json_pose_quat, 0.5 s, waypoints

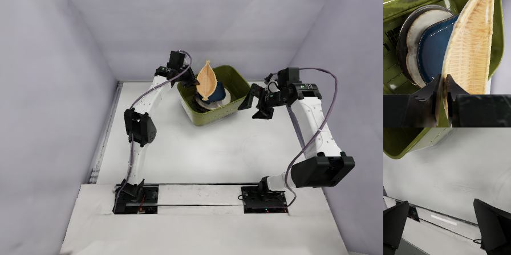R 316 -216 255, 43 47 -77, -10 -83 -56, 93. L 532 11 218, 59 -53 -61, -1 -76 65, 7. Camera -107 43 854, 49 0 -87, -1 -100 0
{"right": {"position": [0.316, -0.216, 0.255], "rotation": [0.273, -0.935, 0.113, -0.196], "gripper": 0.093}, "left": {"position": [0.532, 0.011, 0.218], "rotation": [0.333, 0.891, 0.104, 0.291], "gripper": 0.007}}

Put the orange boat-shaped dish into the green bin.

{"right": {"gripper": 0.094}, "left": {"position": [0.532, 0.000, 0.237], "rotation": [0.357, 0.882, 0.079, 0.296], "gripper": 0.000}}
